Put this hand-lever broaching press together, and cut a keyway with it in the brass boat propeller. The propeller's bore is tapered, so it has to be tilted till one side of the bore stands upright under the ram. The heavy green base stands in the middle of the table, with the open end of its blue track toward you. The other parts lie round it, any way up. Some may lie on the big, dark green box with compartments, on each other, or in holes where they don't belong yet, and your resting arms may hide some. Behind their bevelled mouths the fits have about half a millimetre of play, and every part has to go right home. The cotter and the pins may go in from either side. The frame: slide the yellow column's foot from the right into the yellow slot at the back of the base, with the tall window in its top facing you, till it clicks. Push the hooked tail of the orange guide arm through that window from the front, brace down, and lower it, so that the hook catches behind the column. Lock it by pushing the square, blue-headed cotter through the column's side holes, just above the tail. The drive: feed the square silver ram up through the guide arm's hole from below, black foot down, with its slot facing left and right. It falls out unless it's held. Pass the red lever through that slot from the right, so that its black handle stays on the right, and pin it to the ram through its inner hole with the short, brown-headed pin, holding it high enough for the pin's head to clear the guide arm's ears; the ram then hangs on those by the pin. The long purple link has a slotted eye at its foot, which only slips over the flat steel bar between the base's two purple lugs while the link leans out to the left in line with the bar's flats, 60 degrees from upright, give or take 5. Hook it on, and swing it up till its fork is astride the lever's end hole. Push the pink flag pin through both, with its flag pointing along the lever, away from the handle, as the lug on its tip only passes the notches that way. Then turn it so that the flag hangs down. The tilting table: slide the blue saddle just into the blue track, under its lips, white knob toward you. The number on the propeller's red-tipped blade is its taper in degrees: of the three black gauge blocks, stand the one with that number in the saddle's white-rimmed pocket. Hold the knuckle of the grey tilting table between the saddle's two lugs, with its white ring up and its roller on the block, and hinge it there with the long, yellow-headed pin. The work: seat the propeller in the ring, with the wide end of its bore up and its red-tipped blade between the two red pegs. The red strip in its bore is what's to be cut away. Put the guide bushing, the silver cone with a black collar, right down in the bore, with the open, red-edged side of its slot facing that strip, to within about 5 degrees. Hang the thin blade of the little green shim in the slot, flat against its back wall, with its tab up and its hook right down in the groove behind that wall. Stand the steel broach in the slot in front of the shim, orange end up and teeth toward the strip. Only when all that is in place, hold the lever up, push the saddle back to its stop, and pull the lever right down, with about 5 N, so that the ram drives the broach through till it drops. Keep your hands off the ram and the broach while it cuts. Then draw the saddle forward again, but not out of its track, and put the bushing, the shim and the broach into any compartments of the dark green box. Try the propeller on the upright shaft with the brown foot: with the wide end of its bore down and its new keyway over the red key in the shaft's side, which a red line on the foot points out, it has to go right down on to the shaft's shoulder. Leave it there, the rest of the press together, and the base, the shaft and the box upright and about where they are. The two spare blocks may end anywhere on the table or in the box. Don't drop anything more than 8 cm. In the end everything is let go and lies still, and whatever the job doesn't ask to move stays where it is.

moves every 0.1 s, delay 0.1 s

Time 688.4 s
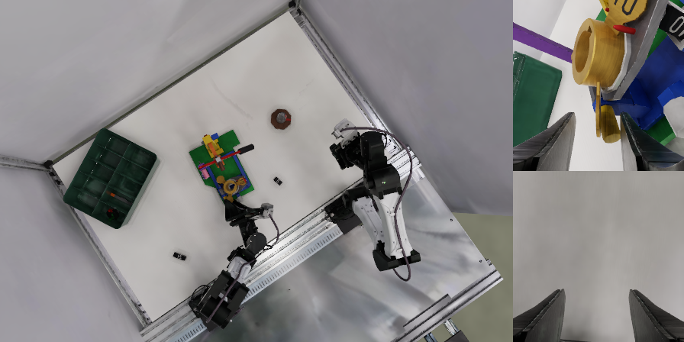C585 R564801295455574550576503565049 L475838251469517594559580504031

hold
hold
hold
L500500500500500500468
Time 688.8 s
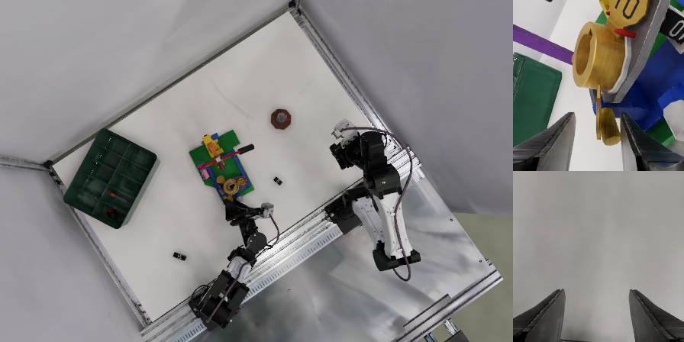C585 R564801295455574550576503565049 L476838251470517594560580505031

L500500500500500500468
L500500500500500500479
hold
hold
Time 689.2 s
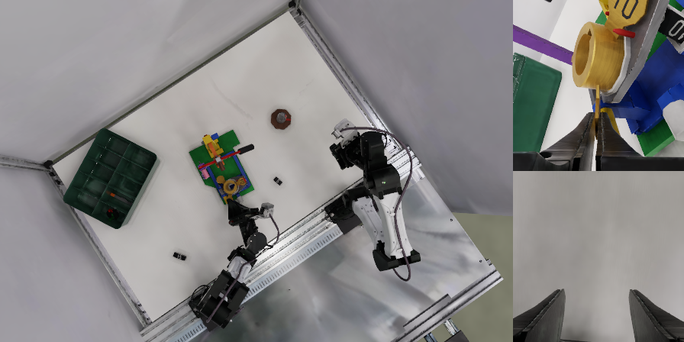C585 R564801295455574550576503565049 L476838251470517594559580505002

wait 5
R494502503503494496500
R488505506506487492500
R483506509510482489500
R483508513512480487500
R484509514514481486500
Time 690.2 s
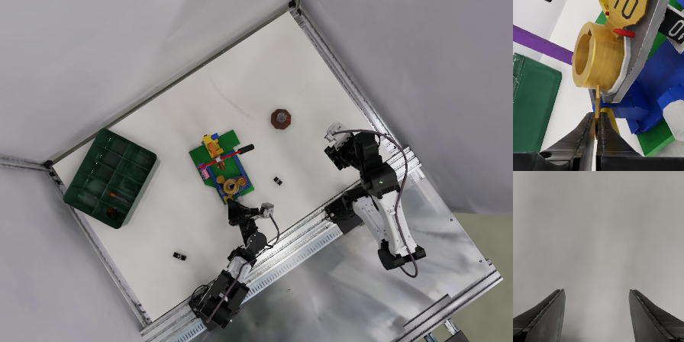C585 R560801295453575547568496574049 L476838251470517594559580505003

R483508515515480486500
R480507514516480486500 L500498499
R479505514517480486500 L499497499499500501498
R478505513517480486505 L498492498
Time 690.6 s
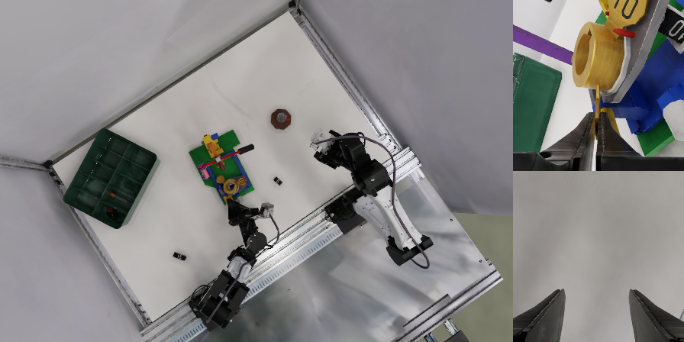C585 R553804296452575545549481585049 L476838251470517594559580504003

R478504512518480487505 L498487498
R476504510518481488500 L497483497
R475503508518481488500 L496480498
R473502506519481489500 L499473494503498498498
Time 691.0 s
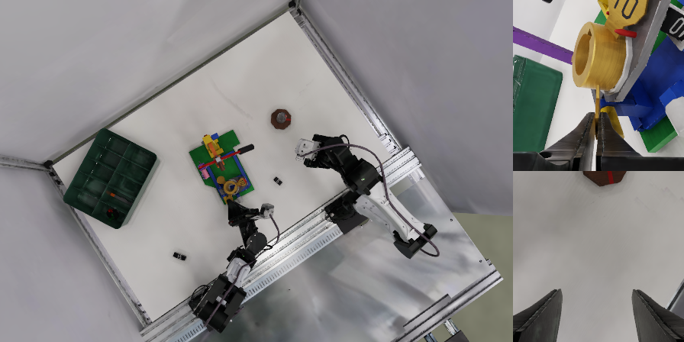C585 R545806296451575544527465590053 L475837250471520594558581501003

R473501505519481489500 L503468490504497497498
R473501503520481490500 L511458493502501494498
R472501501519481490500 L517451497500504492498
R480498503516487493500 L515459500500504492498
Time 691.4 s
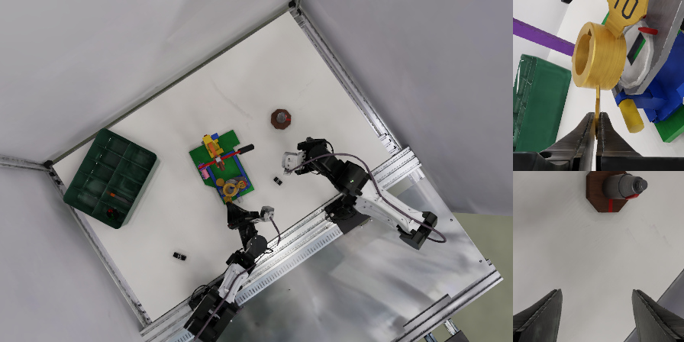C585 R536808294449574544503451587053 L476831248472521594559581500003

R480498501515488494500 L515462495495507491498
R480498499516488494500 L516469487489510490498
R482499497514489495500 L515475485488510492498
R481500495514488495505 L511470477488509489498
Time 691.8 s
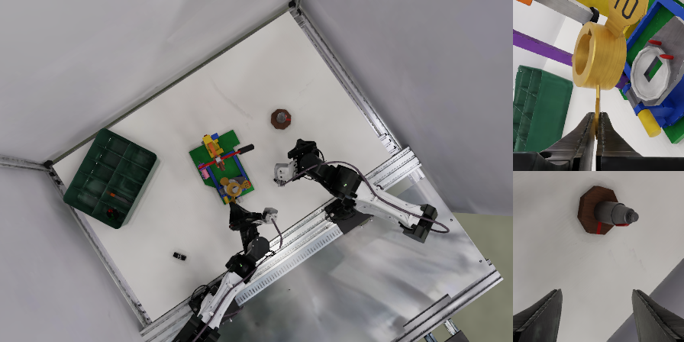C585 R529808291446572545487441579053 L480819248479527594565576493003

R481499496515489495505 L505473469487508489498
R481499495514489495500 L501480466486507491498
R478499491516487495500 L496479464484506490498
R476498488518485495500 L493480466482506490498
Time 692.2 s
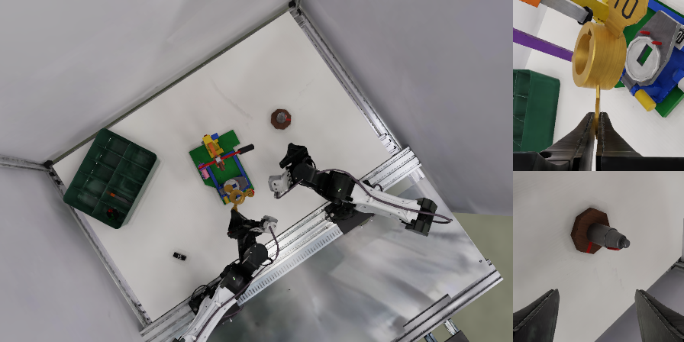C585 R523809287443569544473434570058 L482811240489539591570568479003

R474498482520483495500 L496489473478508494498
R472497479521482495500 L499497479476510497498
R474496478522483496500 L504506488474513498498
R475495477522483496500 L509511495474515498498
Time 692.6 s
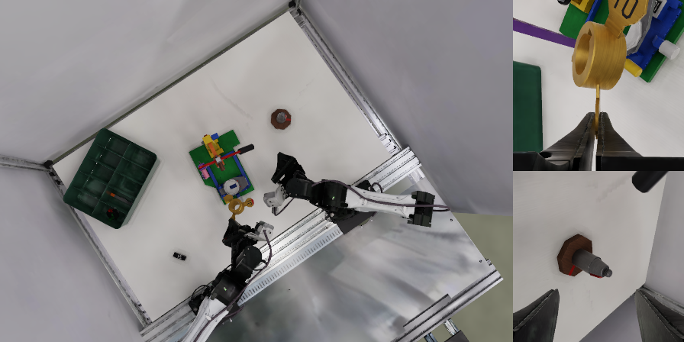C585 R515810279438566543457426552058 L481807233498557582571558461003

R476494475522483497505 L511511499475516496498
R477494473522484498505 L513508501477517494498
R479493469523484499505 L515503502479518491498
R482493467523484500500 L516500503480518488498
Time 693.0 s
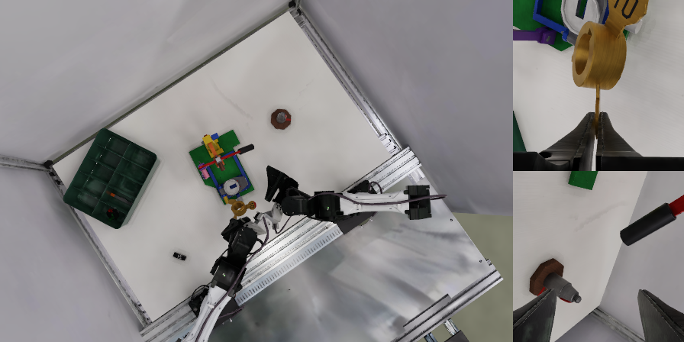C585 R508810268432561540446421528062 L482812232508578562568542439003

R485492465523484500500 L516498502481518485498
R487492464523484501500 L516497501481517483498
R490492462523485502500 L516496500482516480498
R493493463522486502500 L517494499483515479498
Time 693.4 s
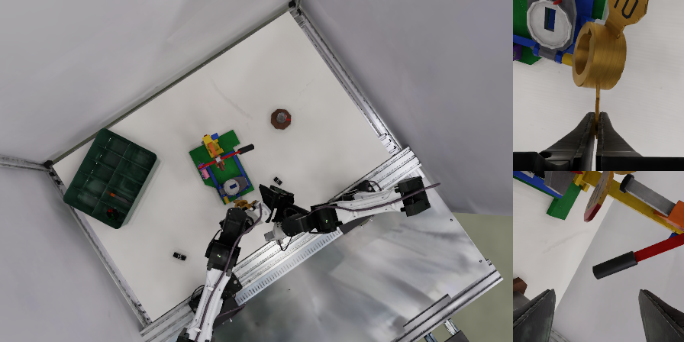C585 R504810254424555535441419501063 L483813235523587544564521426003

R496493475518491503500 L516493496488513482498
R498492480516493503500 L516490495490512482498
R500492484514495504500 L516488493492510483498
R500494482513495503500 L515487495493509483498
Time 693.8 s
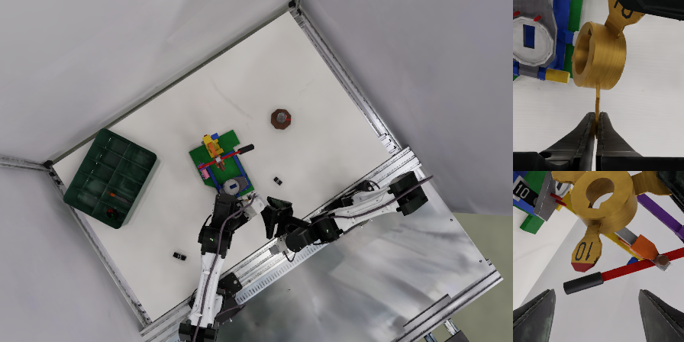C585 R503810242418548532444420478063 L484813237538588529560501420003

R501496484512496503500 L513488495494507484498
R501496490510497502500 L513489494494507486498
R502497496508499502500 L513488495495507485498
R502497501505501502500 L513486497496506484498
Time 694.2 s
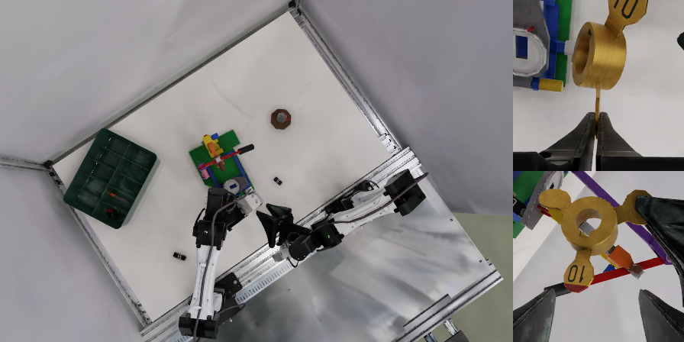C585 R503810237416546529447421469063 L484812238545586525558493419003

R502498503504502502500 L513486499496506483498
R502499503503502501500 L513485499497505483498
R502499503503502501500 L514484499497506483498
R503500503503502501500 L515485497497506484498
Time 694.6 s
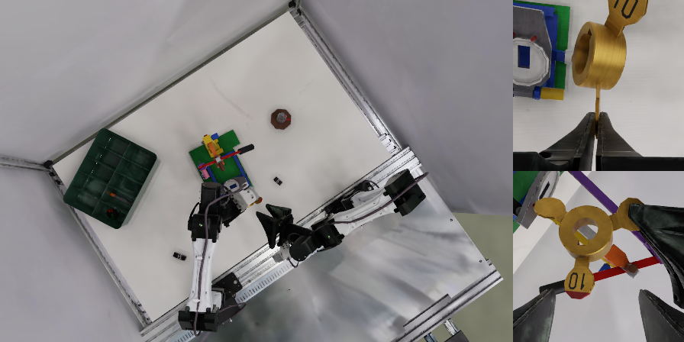C585 R503809237416545530447421468063 L484812240552582523556487419003

R502500503503502501500 L515485494497505486498
R502500502 L515486492498505488498
L515487490498504490498
L514487490498504491498
